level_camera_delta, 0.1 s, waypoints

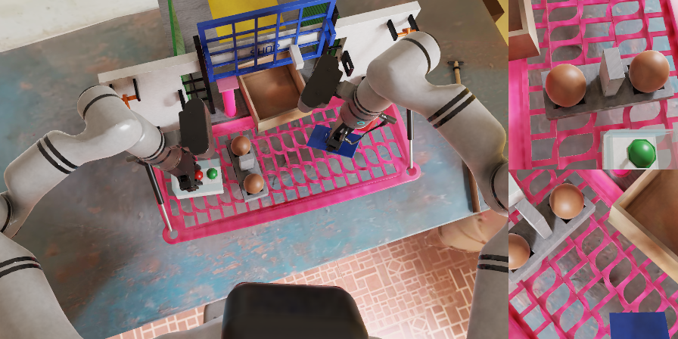R 162 767 303, -11 99 7, 43 -1 90, 14. L -124 801 231, 24 97 2, 14 -2 -99, 30. Camera 992, 0 96 29, 100 0 0

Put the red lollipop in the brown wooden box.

R501500500500500500486 L501501500500500500470
